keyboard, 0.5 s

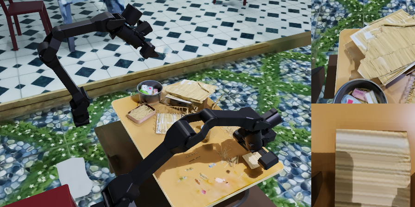R 388 822 709, 32 94 14, 42 -1 -91, 86. L -15 560 1079, 67 66 33, 43 1 -90, 86. Camera 839, 0 62 78, 100 0 0

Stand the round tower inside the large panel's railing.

R> a72 r75 w13 i2 q8 l1 x6
